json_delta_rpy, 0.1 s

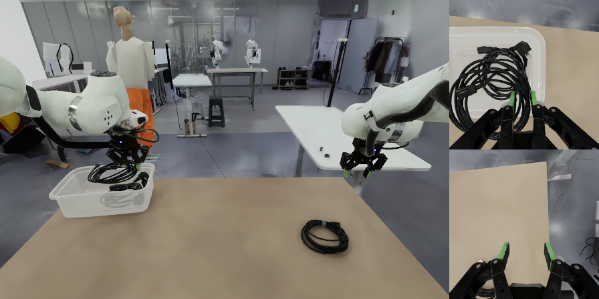R 634 -522 131, 20 -2 -98, -9 -100 0, 61. L 633 299 167, 23 3 -97, 14 -99 1, 25. Camera -69 -30 578, 90 0 -43, 0 -100 0

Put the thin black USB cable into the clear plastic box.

{"left": {"position": {"x": 2.8, "y": 14.4, "z": -0.9}, "rotation": {"roll": -1.3, "pitch": -0.1, "yaw": 1.5}, "grip": 0.00}}
